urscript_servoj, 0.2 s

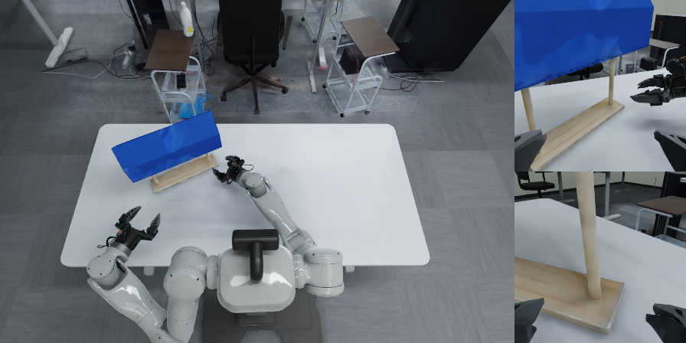R joints -66 -93 57 -73 7 23 14, 555 162 81, 64 68 -34, 72 -69 -1, 79. L joints 126 -78 -163 -124 -27 31 -75, 249 409 253, 90 -34 -27, -35 -93 1, 79. Camera -147 -1 1336, 47 -1 -88, -1 -100 0
servoj([-1.1466, -1.6227, 1.0019, -1.2796, 0.1146, 0.3982, 0.2488]) # right
rq_move(0) # right
servoj([2.1997, -1.3536, -2.8521, -2.1686, -0.4793, 0.5331, -1.3167]) # left
rq_move(0) # left

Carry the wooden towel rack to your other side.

servoj([-1.1204, -1.6381, 0.9547, -1.2544, 0.1081, 0.3895, 0.2202]) # right
